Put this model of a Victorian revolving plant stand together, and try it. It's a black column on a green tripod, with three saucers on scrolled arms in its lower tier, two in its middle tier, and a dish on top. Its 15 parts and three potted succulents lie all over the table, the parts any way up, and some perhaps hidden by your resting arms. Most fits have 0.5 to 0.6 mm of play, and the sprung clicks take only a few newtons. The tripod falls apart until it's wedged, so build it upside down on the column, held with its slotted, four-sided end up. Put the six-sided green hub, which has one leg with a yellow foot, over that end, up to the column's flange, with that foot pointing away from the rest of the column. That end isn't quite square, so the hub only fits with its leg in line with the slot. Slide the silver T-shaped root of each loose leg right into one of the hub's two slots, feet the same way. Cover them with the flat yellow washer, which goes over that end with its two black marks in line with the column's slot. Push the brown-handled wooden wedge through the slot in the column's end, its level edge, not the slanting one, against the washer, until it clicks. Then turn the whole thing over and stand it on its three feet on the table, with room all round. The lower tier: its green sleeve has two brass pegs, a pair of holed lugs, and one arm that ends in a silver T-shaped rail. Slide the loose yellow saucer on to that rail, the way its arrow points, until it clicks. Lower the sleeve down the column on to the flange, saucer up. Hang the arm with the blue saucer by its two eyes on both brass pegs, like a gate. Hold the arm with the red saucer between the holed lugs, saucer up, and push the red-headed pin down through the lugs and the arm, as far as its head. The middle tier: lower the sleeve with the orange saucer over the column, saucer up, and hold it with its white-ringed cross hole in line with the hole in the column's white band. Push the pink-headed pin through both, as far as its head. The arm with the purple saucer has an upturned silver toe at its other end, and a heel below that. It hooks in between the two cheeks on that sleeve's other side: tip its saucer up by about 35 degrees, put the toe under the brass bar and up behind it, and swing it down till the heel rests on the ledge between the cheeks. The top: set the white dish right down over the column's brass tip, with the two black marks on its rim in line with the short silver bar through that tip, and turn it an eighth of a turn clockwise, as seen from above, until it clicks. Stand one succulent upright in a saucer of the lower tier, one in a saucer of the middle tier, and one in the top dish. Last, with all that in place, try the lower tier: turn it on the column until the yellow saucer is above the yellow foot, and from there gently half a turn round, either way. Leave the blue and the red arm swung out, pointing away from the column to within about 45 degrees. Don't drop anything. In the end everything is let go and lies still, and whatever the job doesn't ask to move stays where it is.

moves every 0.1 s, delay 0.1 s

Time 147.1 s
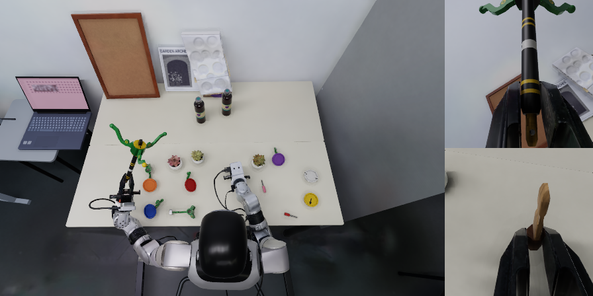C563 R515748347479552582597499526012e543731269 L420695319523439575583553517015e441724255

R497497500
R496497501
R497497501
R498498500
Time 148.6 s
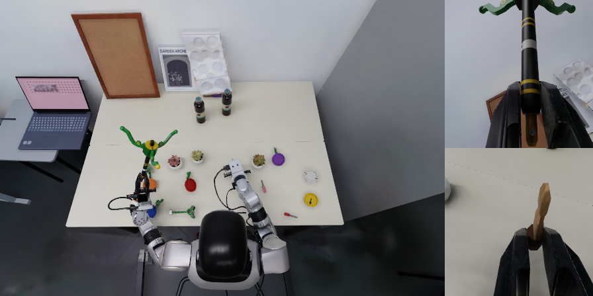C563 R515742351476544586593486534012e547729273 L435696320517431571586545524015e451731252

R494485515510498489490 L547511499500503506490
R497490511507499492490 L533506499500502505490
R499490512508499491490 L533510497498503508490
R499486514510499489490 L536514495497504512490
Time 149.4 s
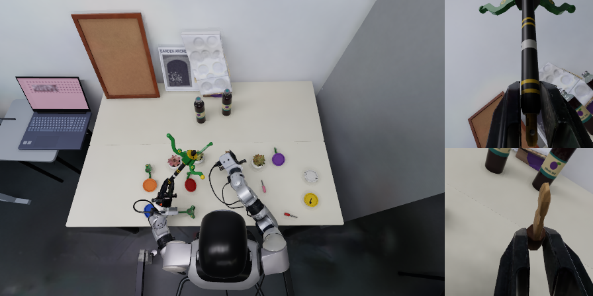C563 R510732360477530593583457535012e548724281 L459703317536439571575564518015e462734247

R506484517510496489490 L539506496501508512490
R508480518510495489490 L541501497503509511490
R509478519510495489490 L543500498504509512490
R513474520508494489490 L529499499503507507490
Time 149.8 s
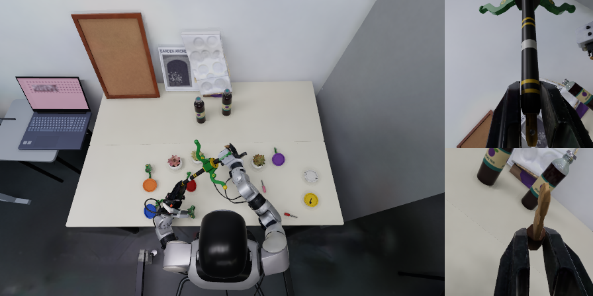C563 R511725366473522594573441535012e551719286 L473705315553445565563577514015e464734248

R517469522508492489490 L515500499501504502490
R519469522507493491490 L507500499
R518468517504494493490 L505499500
R518464513501495494490 L505499500
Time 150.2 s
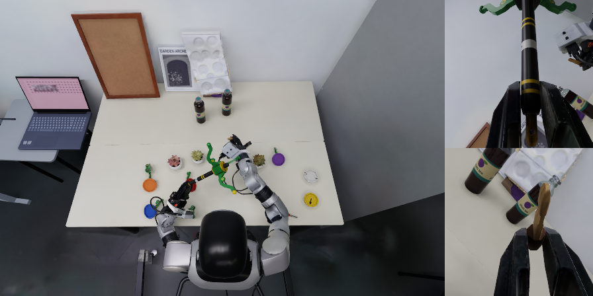C563 R515716372464519591561431539012e556712290 L475705315556446563561578513015e465735249

R520458511500495495490 L505500500
R518468509 L503500500
R514467502502496496490 L502500500
R510461496505492494490
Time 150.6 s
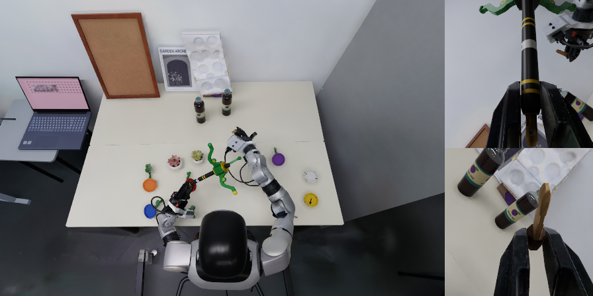C563 R518707374458523588553428544012e560705293 L476705315556446562562578512015e466735249

R511460496506493494490
R504465491507490493490
R501468486508487491490
R501467483510485488490
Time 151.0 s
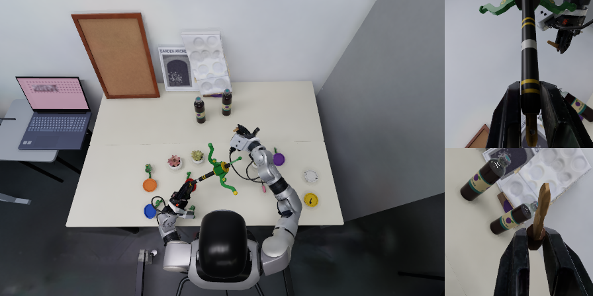C563 R519697371450523584541421546012e564700293 L476705315556445562562578512015e466735249

R499469482510484488490
R500471482510485488490
R500472482510485488490
R500475482510485488490 Le495499497
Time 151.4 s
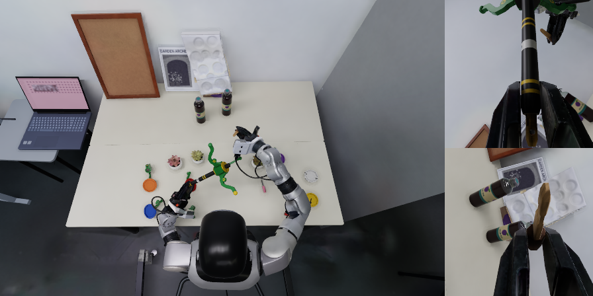C563 R517690364437525573518412545012e569695291 L476705315556445562562578512015e466735249

R501476483510485488490 Le495499496
R503479484510487488490
R504480484510487487490
R502482484511487487490
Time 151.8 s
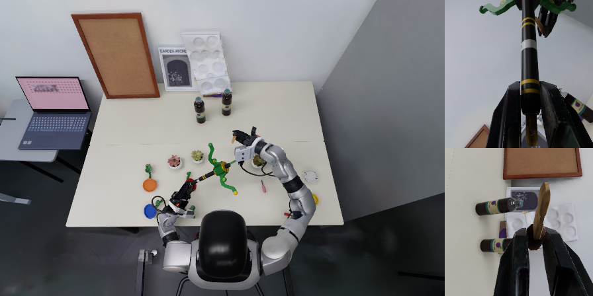C563 R514685356426530561493408538012e572691291 L476705315556445562562577512015e465735248

R502483486511487487490
R500486486511488487490
R500487486510488487490
R499490486510488487490
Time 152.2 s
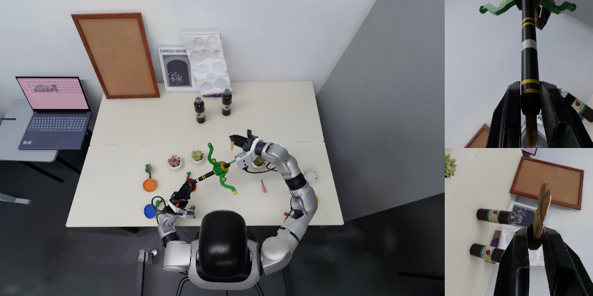C563 R510682348421539548467408522012e571686292 L476705315556445562562577512015e464735248

R497491487510488487490
R496494489510490488490
R496494491509491490490
R498494494508494492490
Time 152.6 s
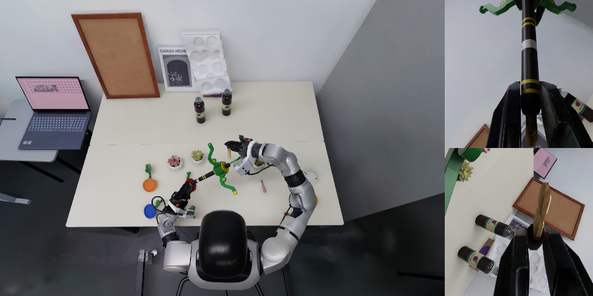C563 R506682342421549538449414505012e569683293 L476705315556445562562577512015e464735248

R498492497506496494490
R499493499505497495490
R499493500504498496490
R500493501504498497490
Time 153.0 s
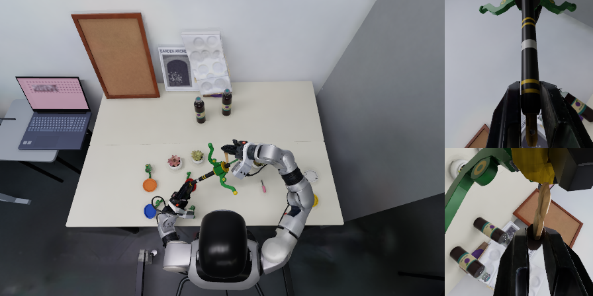C563 R504683339423554534441420495012e567681294 L476705315556445562562578512015e464735248

R500492501504499497490
R499493501504499498490
R501492502
R502492503 Le496499497
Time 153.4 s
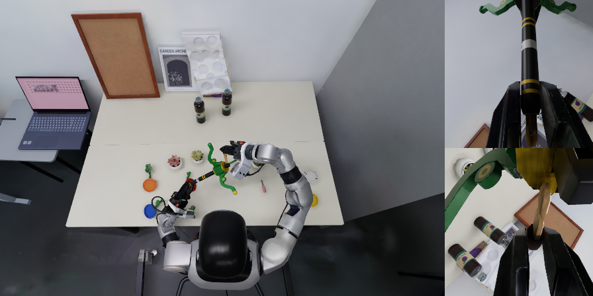C563 R503683339425557534437422492012e566680295 L476706315556445562562577512015e464734248

R502492503 Le496499498
R502491503
R502491503
R502491503
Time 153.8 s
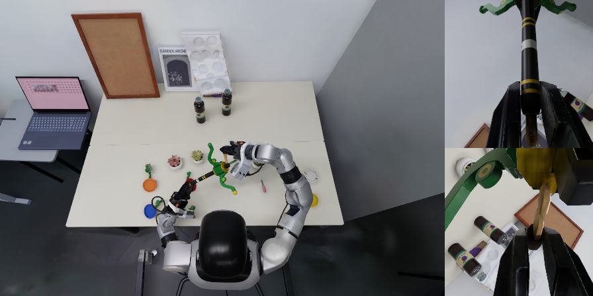C563 R503683339426557534437423492012e566680295 L476706315556446562562578512015e463734247

R502492503
R501493502
R501495502
R501497502
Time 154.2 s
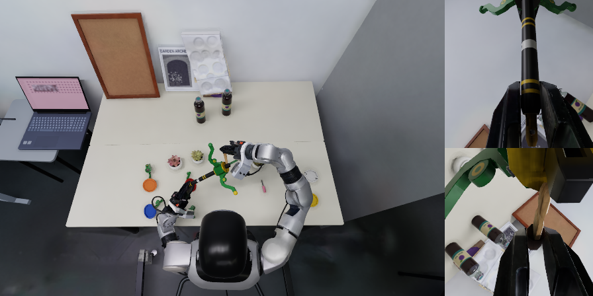C563 R503682339425556534438422490012e566680295 L476705315556445562562578512015e463734247

R501498501
hold
hold
hold
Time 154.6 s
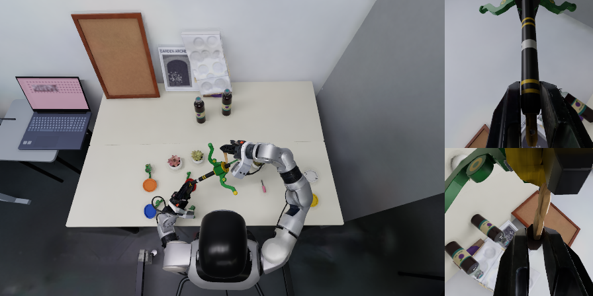C563 R503681339425556535438422491012e566679295 L476705315556445562562577512015e463734247

hold
R499500500
R497500500499501499490
R498500498
R499502496
R500503495
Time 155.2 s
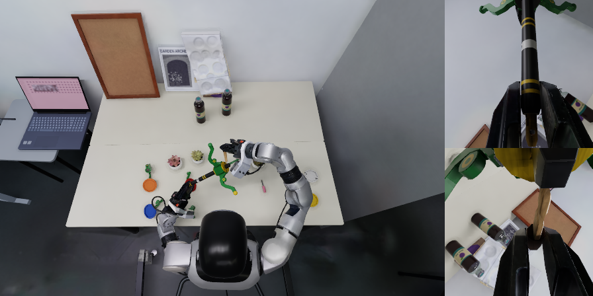C563 R503680339425556536438422492012e565679295 L476705315556445562562578512015e463734247

R500503497
R500503497
R501504498
R501504497
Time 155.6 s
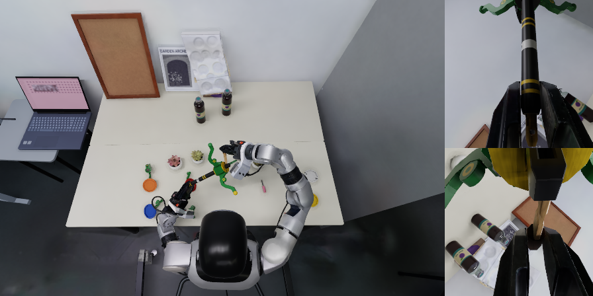C563 R503680338425556536438422492012e566679295 L476705315556445562562578512015e463734247

R501503498
R501502497
R501502497
R501502496
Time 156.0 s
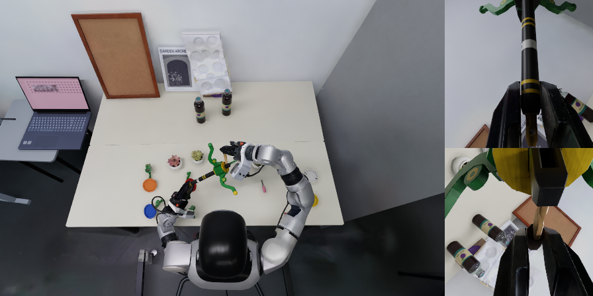C563 R503680337425556536438422492012e567679294 L476705315556445562562577512015e463734247

R501503496
R501502495
R500502495
R500502495
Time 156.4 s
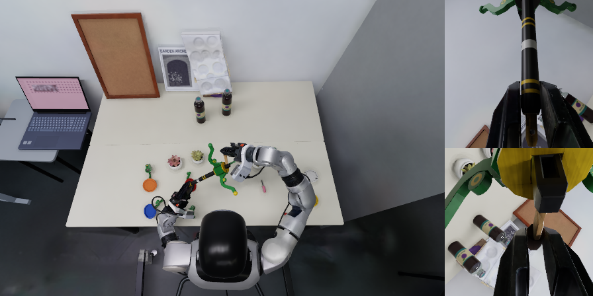C563 R503680336426556536437422493012e568679294 L476705314556445562562577512015e463734247

R500502495
R501501497
R500501498
R500502498
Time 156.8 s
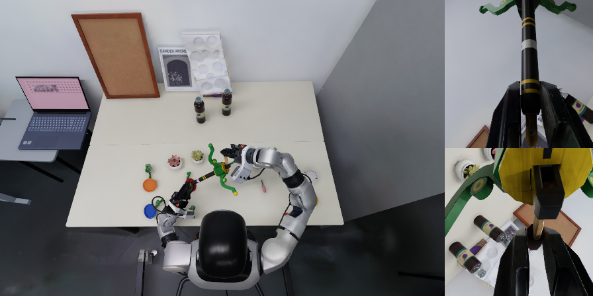C563 R504681335426557536437422493012e568680293 L477705314556445561562577512015e463734247

R500502498
R499501498
R499501499
hold
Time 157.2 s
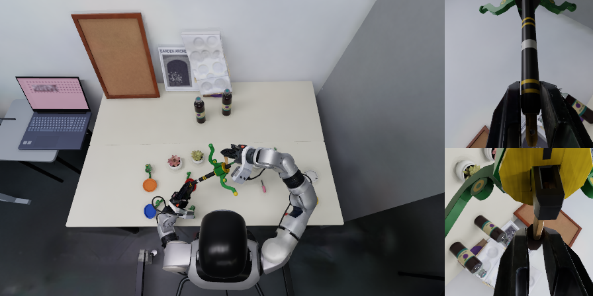C563 R504681335426557536438422493012e569680293 L477705314557445561562578512015e463734247

R499501496500498500490
R500501493
R500501492501497500490
R501501492
R501500493
R501500494
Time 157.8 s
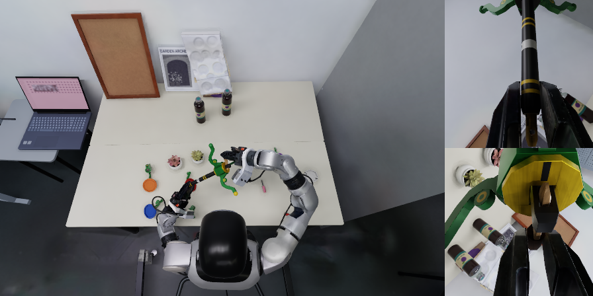C563 R504681332425556534438422491012e570680292 L477705315557445562562578512015e463734247

R501500496
R502500496
R501500496
R501501496
